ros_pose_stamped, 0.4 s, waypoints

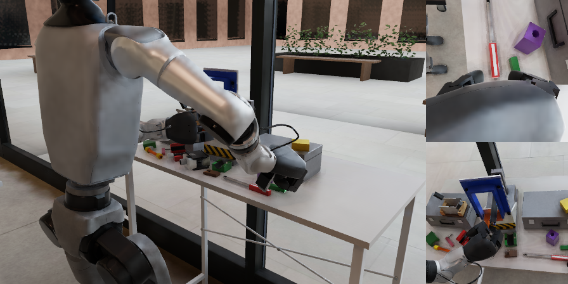R 293 -226 33, 24 49 -84, 97 -14 19, 34, tips -26 65 129, -27 108 126, -56 47 56. L 350 29 100, 97 10 -22, 10 -99 -4, 10, tips 9 70 122, 6 83 127, 44 34 51. Camera -389 -638 381, 72 62 -30, 65 -76 0
right_pose: {position: {x: 0.2929, y: -0.2263, z: 0.0326}, orientation: {x: -0.709, y: -0.646, z: -0.264, w: 0.104}}
right_gripper: {position: 0.0341}
right_thumb: {thumb_x: -0.0255, thumb_y: 0.0651, thumb_z: 0.1290}
right_index: {index_x: -0.0265, index_y: 0.1075, index_z: 0.1260}
right_middle: {middle_x: -0.0563, middle_y: 0.0472, middle_z: 0.0560}
left_pose: {position: {x: 0.3500, y: 0.0286, z: 0.0997}, orientation: {x: -0.781, y: -0.025, z: -0.622, w: 0.047}}
left_gripper: {position: 0.0098}
left_thumb: {thumb_x: 0.0093, thumb_y: 0.0701, thumb_z: 0.1224}
left_index: {index_x: 0.0065, index_y: 0.0830, index_z: 0.1268}
left_middle: {middle_x: 0.0438, middle_y: 0.0341, middle_z: 0.0514}

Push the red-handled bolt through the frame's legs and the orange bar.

right_pose: {position: {x: 0.2930, y: -0.2262, z: 0.0327}, orientation: {x: -0.708, y: -0.646, z: -0.265, w: 0.104}}
right_gripper: {position: 0.0400}
right_index: {index_x: -0.0263, index_y: 0.1068, index_z: 0.1258}
left_pose: {position: {x: 0.3487, y: 0.0293, z: 0.1079}, orientation: {x: -0.780, y: 0.015, z: -0.620, w: 0.089}}
left_gripper: {position: 0.0000}
left_index: {index_x: 0.0066, index_y: 0.0834, index_z: 0.1269}
